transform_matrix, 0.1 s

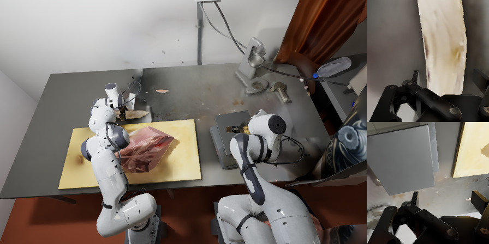R 370 -277 366, 42 15 -89, -3 99 15, 87. L 729 437 18, 0 0 -100, -100 -1 0, 88. Camera -90 0 1253, 51 0 -86, -5 -100 -3
right matrix: -0.906 -0.026 0.423 0.370 0.039 0.989 0.145 -0.277 -0.422 0.148 -0.894 0.366; gripper: 0.087
left matrix: 0.008 -1.000 0.002 0.729 -1.000 -0.008 -0.003 0.437 0.003 -0.002 -1.000 0.018; gripper: 0.088

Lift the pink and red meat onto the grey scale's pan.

right matrix: -0.922 -0.057 0.383 0.382 0.037 0.972 0.233 -0.252 -0.386 0.229 -0.894 0.349
left matrix: 0.007 -1.000 0.001 0.728 -1.000 -0.007 -0.003 0.438 0.003 -0.001 -1.000 0.038
